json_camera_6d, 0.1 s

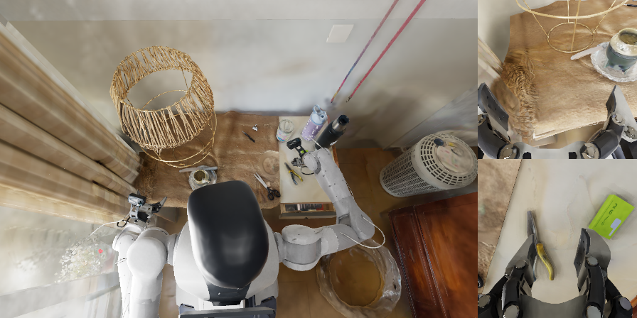R 314 10 1294, -16 3 99, 90 -40 16, 50. L -401 157 1116, 21 -79 58, 97 23 -4, 126. Camera 1268, 1 -35 -94
{"right": {"position": [0.314, 0.010, 1.294], "rotation": [-0.397, -0.917, -0.038, 0.904, -0.397, 0.160], "gripper": 0.050}, "left": {"position": [-0.401, 0.157, 1.116], "rotation": [0.101, -0.574, -0.813, 0.972, 0.232, -0.043], "gripper": 0.126}}

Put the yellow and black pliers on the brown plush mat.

{"right": {"position": [0.299, 0.026, 1.292], "rotation": [-0.482, -0.875, -0.046, 0.854, -0.481, 0.196], "gripper": 0.050}, "left": {"position": [-0.401, 0.157, 1.116], "rotation": [0.101, -0.574, -0.813, 0.972, 0.232, -0.043], "gripper": 0.126}}
